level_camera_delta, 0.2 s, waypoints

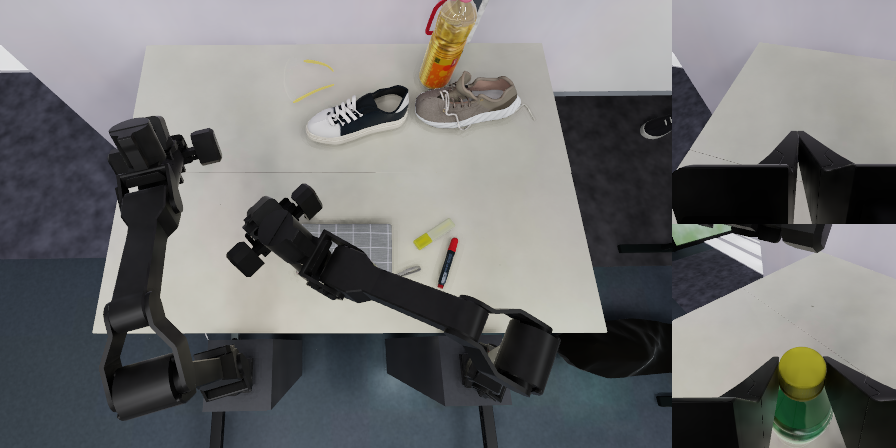R -141 660 230, -62 49 61, 69 0 72, 23. L -318 653 381, -22 56 80, 96 0 27, 0. Camera 866, 1 95 30, 100 -1 0

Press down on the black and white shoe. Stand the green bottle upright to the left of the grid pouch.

R493532492500499500477 L500498500501500500500
